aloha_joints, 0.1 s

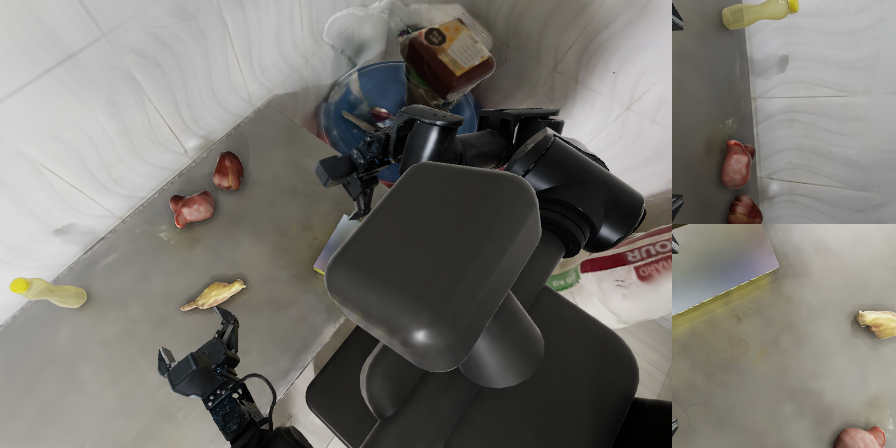R joints -5 -51 28 -149 10 76 58, 325 -167 126, 24 41 -88, 94 -30 12, 107. L joints 44 9 6 -149 10 29 -5, 356 228 170, 95 -15 -26, -16 -99 0, 107. Camera 94 105 833, 25 -30 -92, -76 -65 0
[0.774, 0.164, 0.112, -2.603, 0.172, 0.508, -0.088, 1.00, -0.089, -0.897, 0.485, -2.601, 0.167, 1.328, 1.019, 1.00]

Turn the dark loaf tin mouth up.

[0.774, 0.164, 0.112, -2.603, 0.172, 0.508, -0.088, 1.00, -0.391, -0.913, 0.864, -2.605, 0.222, 1.377, 1.100, 1.00]
